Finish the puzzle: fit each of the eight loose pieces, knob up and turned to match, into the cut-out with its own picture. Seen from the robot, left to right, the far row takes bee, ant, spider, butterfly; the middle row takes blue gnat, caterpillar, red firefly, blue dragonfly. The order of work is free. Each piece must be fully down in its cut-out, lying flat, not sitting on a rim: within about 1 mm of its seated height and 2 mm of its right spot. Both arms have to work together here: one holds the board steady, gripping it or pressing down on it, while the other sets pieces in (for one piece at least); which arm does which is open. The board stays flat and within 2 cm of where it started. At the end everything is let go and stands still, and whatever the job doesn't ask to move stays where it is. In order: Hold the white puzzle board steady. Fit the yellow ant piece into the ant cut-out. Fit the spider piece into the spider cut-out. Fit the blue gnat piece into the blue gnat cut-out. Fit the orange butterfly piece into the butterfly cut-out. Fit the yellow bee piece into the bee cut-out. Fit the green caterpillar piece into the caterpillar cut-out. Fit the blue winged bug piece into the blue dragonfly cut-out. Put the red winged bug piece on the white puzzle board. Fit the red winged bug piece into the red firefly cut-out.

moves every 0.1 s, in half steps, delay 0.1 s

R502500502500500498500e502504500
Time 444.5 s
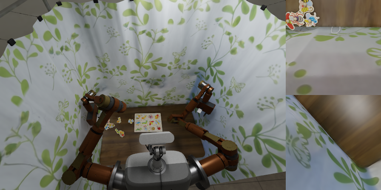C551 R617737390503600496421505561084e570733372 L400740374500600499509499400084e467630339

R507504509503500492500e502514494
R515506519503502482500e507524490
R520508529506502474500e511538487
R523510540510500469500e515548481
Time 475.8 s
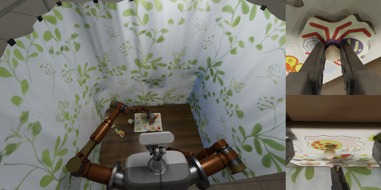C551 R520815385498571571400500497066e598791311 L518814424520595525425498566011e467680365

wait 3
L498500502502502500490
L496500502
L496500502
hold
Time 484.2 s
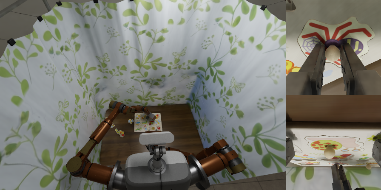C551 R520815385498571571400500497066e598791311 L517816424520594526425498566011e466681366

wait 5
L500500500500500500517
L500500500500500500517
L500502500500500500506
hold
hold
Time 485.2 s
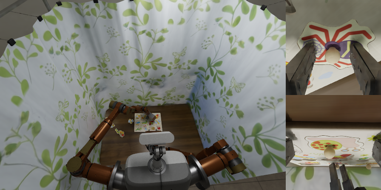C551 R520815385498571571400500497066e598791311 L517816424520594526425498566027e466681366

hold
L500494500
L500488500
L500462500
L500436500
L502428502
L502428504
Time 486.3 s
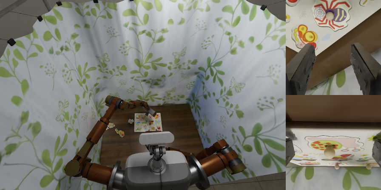C551 R520815385498571571400500497066e598791311 L517791423519595526425497567027e464661362

L502458502
L502488502
hold
hold
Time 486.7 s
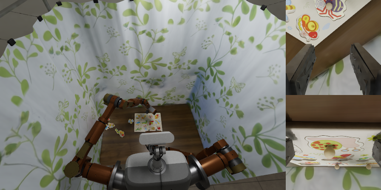C551 R520815385498571571400500497066e598791311 L517785424520594526425497567027e463655361

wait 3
L490504499500502502500e496500502
L460518501501508508500e492502505
L420534501501514518500e487504509
L382548496498520526500e481508513
L350558492496526530500e475510516
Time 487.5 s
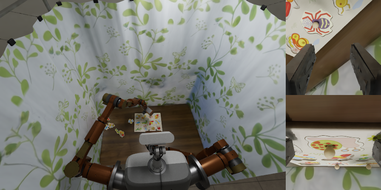C551 R520815385498571571400500497066e598791311 L501792423511596525434489574027e461656363

L323562482494528534500e471512520
L303558473490530537500e469512520
L292550464485532539500e467514520
L289542454482532537500e465514520
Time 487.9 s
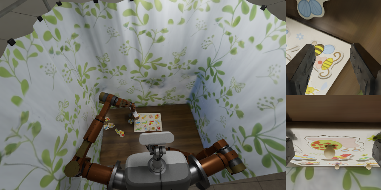C551 R520815385498571571400500497066e598791311 L459804418488598517459480589027e454659367

L291532442478530535500e465514520
L302520435476528532500e465512518
L320512432476526526500e467512516
L344504436476522522500e471510514
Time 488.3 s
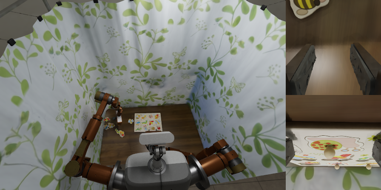C551 R520815385498571571400500497066e598791311 L421809407470595507483488598027e448661370

L375498444481516519500e475510510
L411496456485512513500e482506507
L448496474491506507500e490504505
L481498491e496502502
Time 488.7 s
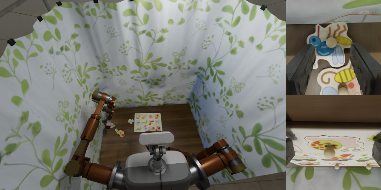C551 R520815385498571571400500497066e598791311 L396809395458591498495500600027e443663372

hold
hold
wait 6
L498512502
L496524504
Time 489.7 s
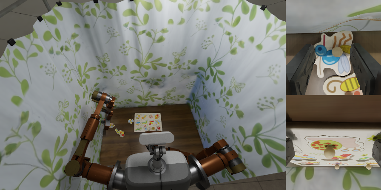C551 R520815385498571571400500497066e598791311 L396809395458591498495500600027e443664373

L496528506
L498524506
L498518502
L500516500
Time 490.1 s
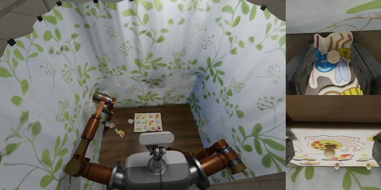C551 R520815385498571571400500497066e598791311 L395815396458591498496501600027e442669374

L500512500
L500508500
hold
hold
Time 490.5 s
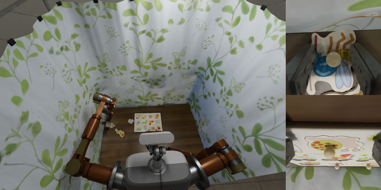C551 R520815385498571571400500497066e598791311 L394816396458591498496501600027e442670375

L500500500500498500473
L500500500500498500473
L500500500500500500490
L500500500500500500490
